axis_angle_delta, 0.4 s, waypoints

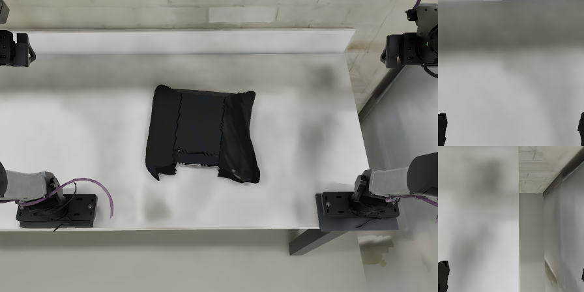R 272 -446 313, 46 -1 -89, 0 -100 1, 90. L 273 441 317, 46 -1 -89, -2 -100 0, 90. Camera -228 -2 942, 41 -2 -91, -2 -100 2

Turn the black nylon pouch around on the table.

right position: -2.0 3.4 -1.6; gripper: 8.1
left position: 1.3 -3.5 -1.9; gripper: 8.0
